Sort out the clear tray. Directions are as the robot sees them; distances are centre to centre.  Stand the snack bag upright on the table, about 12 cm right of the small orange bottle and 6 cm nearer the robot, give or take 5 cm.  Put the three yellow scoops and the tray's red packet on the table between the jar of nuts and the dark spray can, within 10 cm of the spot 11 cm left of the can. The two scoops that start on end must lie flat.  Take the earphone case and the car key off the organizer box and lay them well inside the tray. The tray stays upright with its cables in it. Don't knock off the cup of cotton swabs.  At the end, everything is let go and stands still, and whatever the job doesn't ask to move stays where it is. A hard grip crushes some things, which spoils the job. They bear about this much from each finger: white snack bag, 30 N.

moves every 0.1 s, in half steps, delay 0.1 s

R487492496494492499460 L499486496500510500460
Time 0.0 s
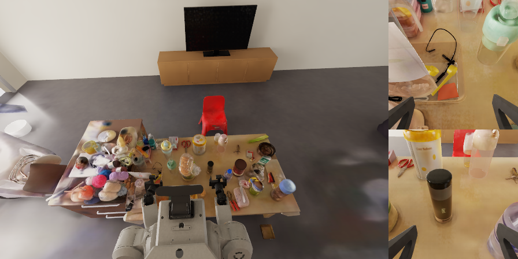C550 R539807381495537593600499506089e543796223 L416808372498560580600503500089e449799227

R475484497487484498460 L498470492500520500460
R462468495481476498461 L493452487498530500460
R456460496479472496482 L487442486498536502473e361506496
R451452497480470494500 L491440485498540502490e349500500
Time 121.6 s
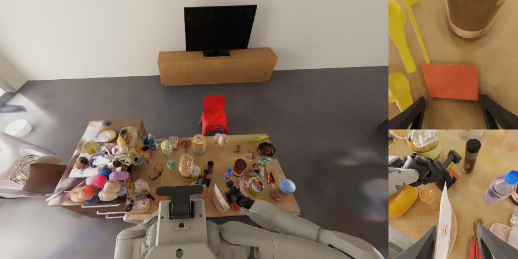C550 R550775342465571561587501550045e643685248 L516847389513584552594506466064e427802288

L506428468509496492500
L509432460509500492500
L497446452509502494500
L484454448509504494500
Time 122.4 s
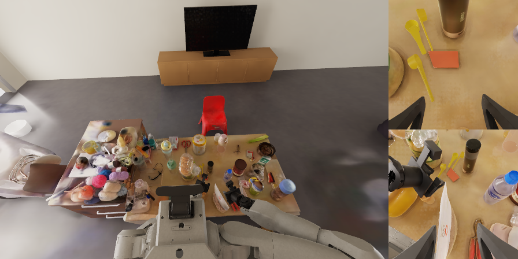C550 R550775342465571561587501550045e643685248 L513825373526575561592501460064e414803276

L447470455504522499500
L442466464504520501500
L441464469500520502500
L441464469498520502500e392450531
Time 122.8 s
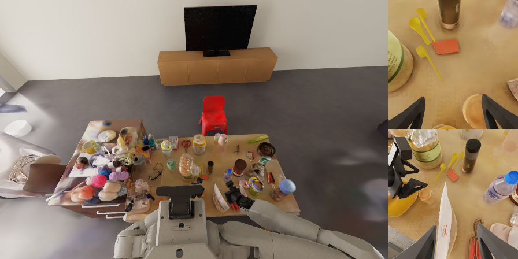C550 R550775342465571561587501550045e643685248 L504819364536573558585500447064e395798274

L437468471497520505500e386440542
L428468477497522507500e381428547
L423464482497522507500e382418545
L421466483498524509500e386410544
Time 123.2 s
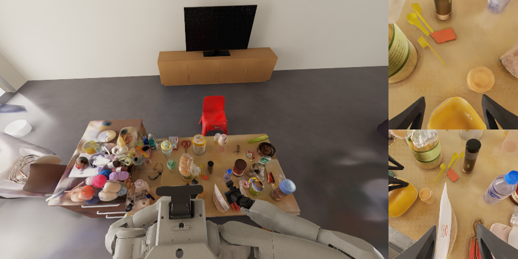C550 R550775342465571561587501550045e643685248 L494813357543576550576499435064e376788279

L422468478496526509500e388400544
L419468481494526511500e394392543
L415468484494526513500e398384540
L414466488496526513500e405378535
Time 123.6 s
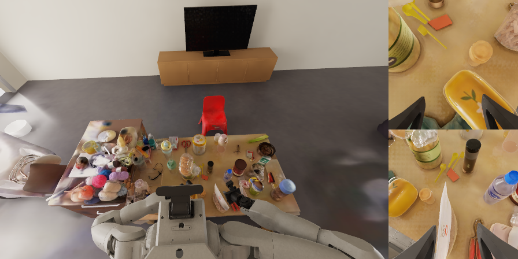C550 R550775342465571561587501550045e643685248 L482809352547580538565499424064e358772286

L414468488499528515500e414376527
L412468488499528515500e422376517
L410468489499528518500e429378510
L406466490500528520500e436382504
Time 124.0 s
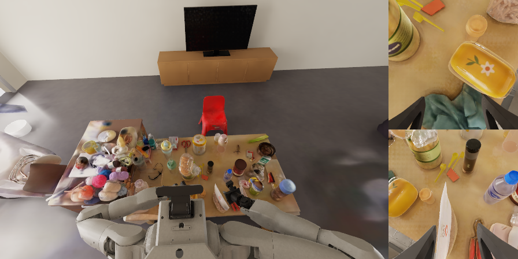C550 R550775342465571561587501550045e643685248 L470805348547584527551500414064e344753291

L406468488503530524500e442384497
L404468486505532526500e447388488
L399468485505534527500e452392481
L397468485506536529500e456396472
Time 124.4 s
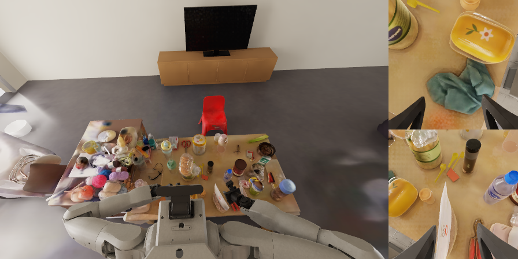C550 R550775342465571561587501550045e643685248 L458802344542589520536504407064e336738290

L393468484508538529500e458404461
L393470482508540531500e462412452
L391472482506540529500e467424443
L397474483505538527500e472438438
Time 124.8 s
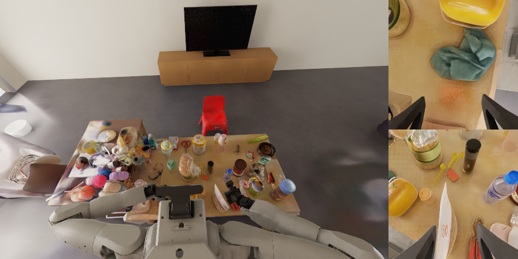C550 R550775342465571561587501550045e643685248 L441798339530595512509510401064e330724284

L406478486505536526500e478452441
L418486485502530522500
L430492483498530519500
L433494480494530520500
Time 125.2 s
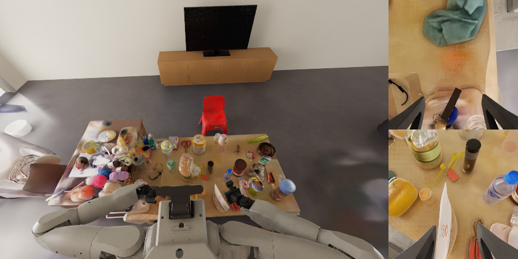C550 R550775342465571561587501550045e643685248 L425796336517598508486510402064e327716275

L432494487496530521500
L437496490498526521500
L459500490496516513500
L468502492496514511500
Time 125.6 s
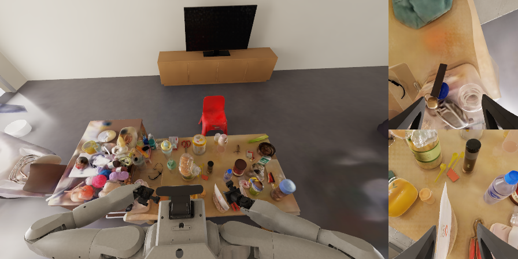C550 R550775342465571561587501550045e643685248 L413795332505600502465503406064e326713270

L468506494496516511500
L469508496498514511500
L475506495498510509500
L481502496499506506500
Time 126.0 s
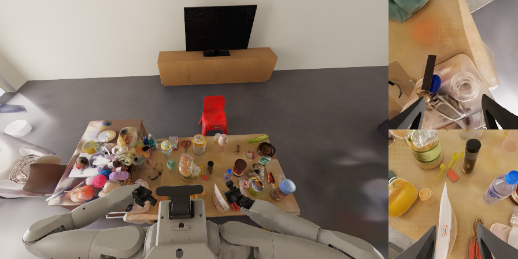C550 R550775342465571561587501550045e643685248 L407796331497600499455498411064e325712268

L487504496499506506500
L487508496497506507500
L487510496497508507500
L487510498499508506500
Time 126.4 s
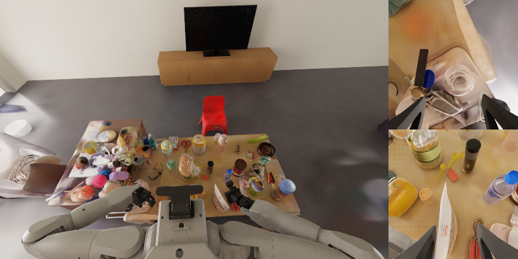C550 R550775342465571561587501550045e643685248 L404797330493600499452496412064e325712267

L487510498499506506500
L493506497
hold
hold
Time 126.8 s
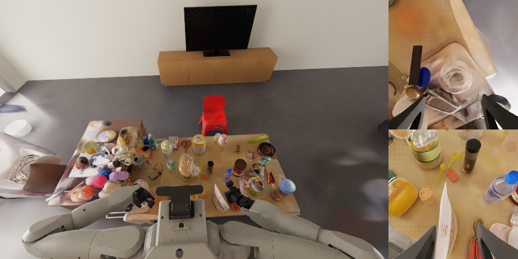C550 R550775342465571561587501550045e643685248 L402798330489599499450494414064e325712268

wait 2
L497524496498508498500
L493548495498514498500
L490556492498510500500
L495546493
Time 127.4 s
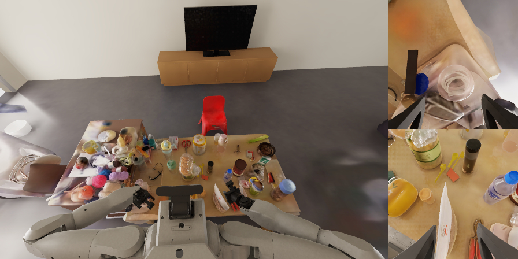C550 R550775342465571561587501550045e643685248 L400805329489599498444493417064e325714268

L498538498
L496538501
L498524498500500500495e502516498
L500510498500500500495e501512494
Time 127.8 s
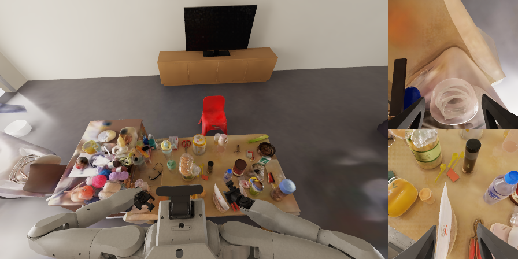C550 R550775342465571561587501550045e643685248 L400811329490599499444493418063e326715269

L501504496500500500492
L502508487496502499492
L500506490496500499492
L500498500500500500492
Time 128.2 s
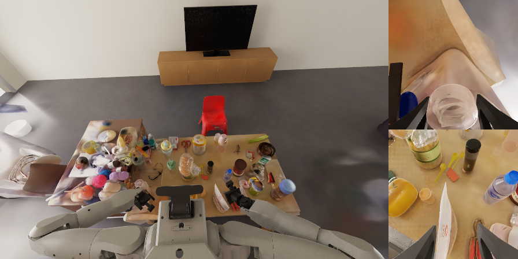C550 R550775342465571561587501550045e643685248 L400812329490599498443493418051e326716269

L498498502502500500492
L500500500500500500492
L500500500500500500495
L500500502500500500506
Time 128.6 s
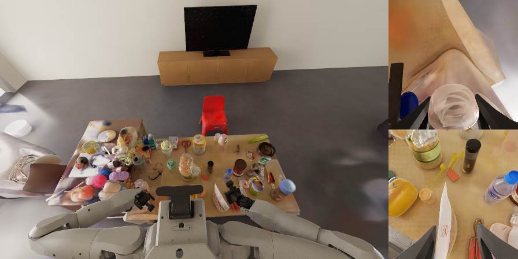C550 R550775342465571561587501550045e643685248 L400812329490599498443493418049e326716269

L500482502
L502462502
L504444501
L504434501
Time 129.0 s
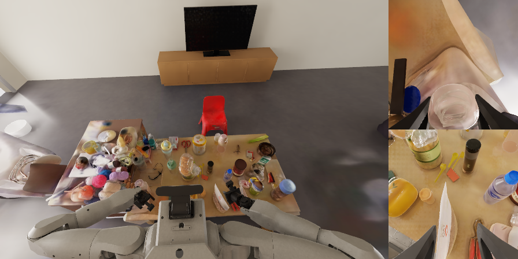C550 R550775342465571561587501550045e643685248 L400808329489599498444492418049e326715268

L502444502
L502454502
L500476500
L502492500
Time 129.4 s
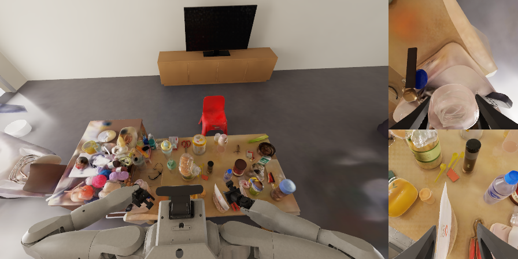C550 R550775342465571561587501550045e643685248 L401798330490599498444493418049e325712266

hold
hold
L508498523500492498500
L517496548502482498500
L524494571504478497500
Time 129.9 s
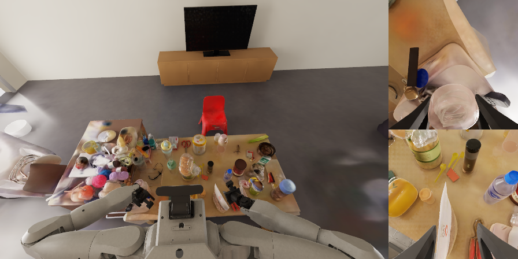C550 R550775342465571561587501550045e643685248 L402797331490599497447492415049e325713268

L525494577504478497500
L524496571500476498500
L522498571498476498500
L520500573497476496500
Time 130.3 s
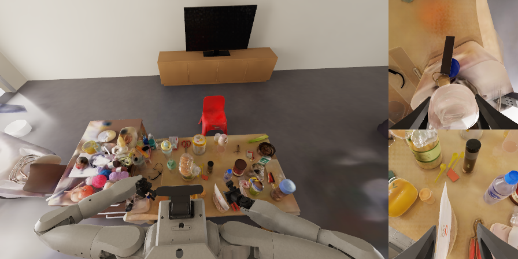C550 R550775342465571561587501550045e643685248 L406796345492600496462494408049e328718280

L516502574496474499500
L510506573496474499500
L510508575498478498500
L504512575500484500500
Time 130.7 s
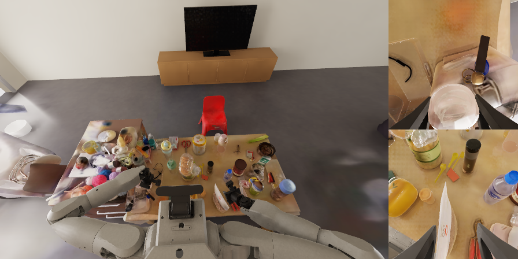C550 R550775342465571561587501550045e643685248 L408797359494600492480491402049e332722292

L500516573500488500500
L495520568500490500500
L490524567502490500500
L483530560502492500500
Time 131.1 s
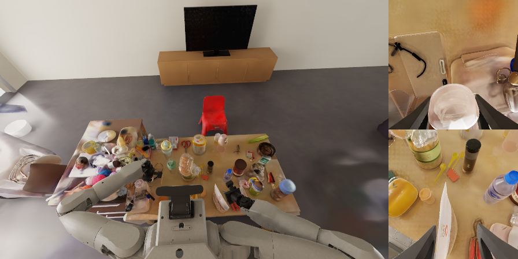C550 R550775342465571561587501550045e643685248 L407801373495600492489491401049e336725301

L476536557502492500500
L468544545502494502500
L464548535500496502500
L460552526
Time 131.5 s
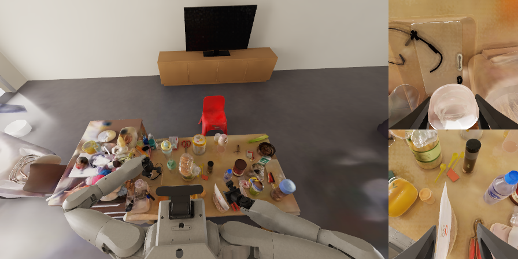C550 R550775342465571561587501550045e643685248 L401807384495600494494494400049e338728305

L456554523498498502500
L456558513495498505500
L456560506493498507500e509508513
L458560506494500509500e511510516
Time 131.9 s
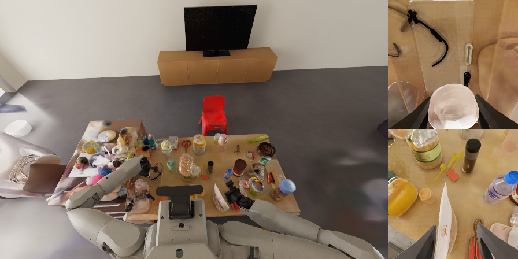C550 R550775342465571561587501550045e643685248 L392818388492599492496492400049e340731306

L460556504492500510500
L463552509492498512500
L468558502490498512500
L485542497493500507500
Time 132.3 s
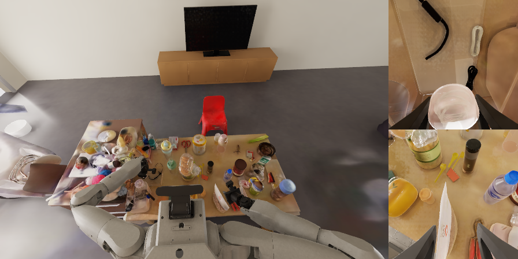C550 R550775342465571561587501550045e643685248 L382830390484598486498486401049e343734309

L491540494491500508500
L489538496492498510500
L486540501494498509500e523532512
L496528501495500505500e517530505
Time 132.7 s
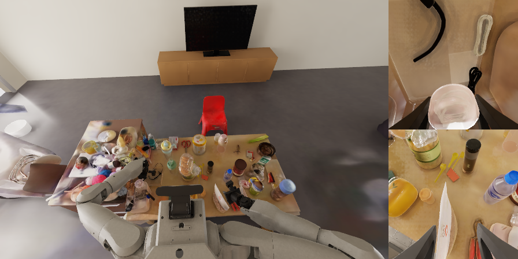C550 R550775342465571561587501550045e643685248 L379837389478596481500481402049e346738312

L498530492493500503500
L498528488493500505500
L499522496495498505500
L502518498
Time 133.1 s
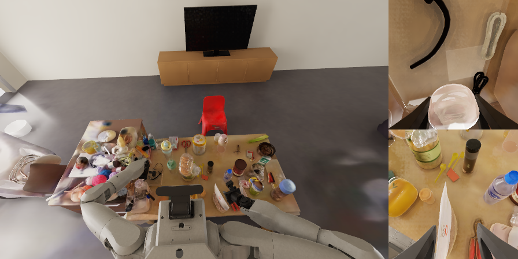C550 R550775342465571561587501550045e643685248 L379841389476595478501478403049e349741314

L500518500496500503500
L500518498497500505500
L499518496497500505500
L501512496
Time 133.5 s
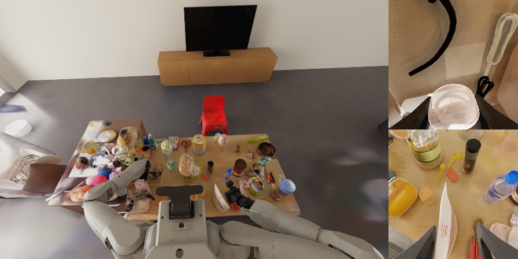C550 R550775342465571561587501550045e643685248 L379844389474594476502476403049e350743315

L500506498e506514499
Le504512497
L499506496
L498506492
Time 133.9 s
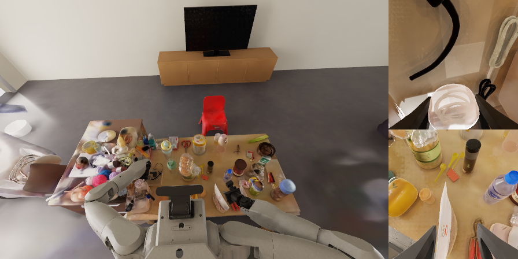C550 R550775342465571561587501550045e643685248 L379845389473593476502476403049e351744315

L499502496
hold
hold
hold
L502502500498500500514
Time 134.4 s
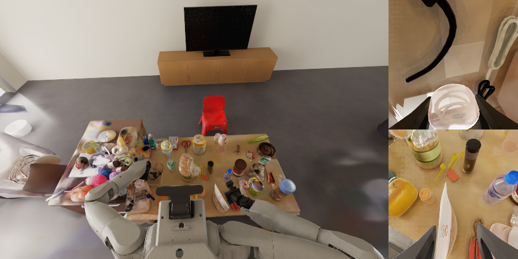C550 R550775342465571561587501550045e643685248 L379845388473593476502475403049e351744315

L500500500498500500512
L500500502500500500508
hold
hold
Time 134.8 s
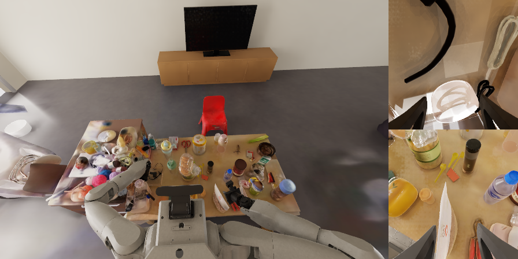C550 R550775342465571561587501550045e643685248 L378845388473593475502475403060e351744315

hold
L504472501505502495500
L511442504512504489500
L523416504517504484500
L523402512519502484500
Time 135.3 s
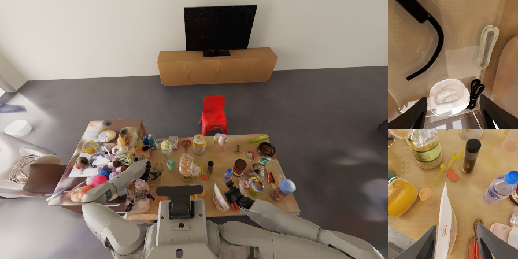C550 R550775342465571561587501550045e643685248 L382840388477595480498479402060e348742312

L532410508515502485500
L535424503512502488500
L540438498510502488500
L542442494508500488500
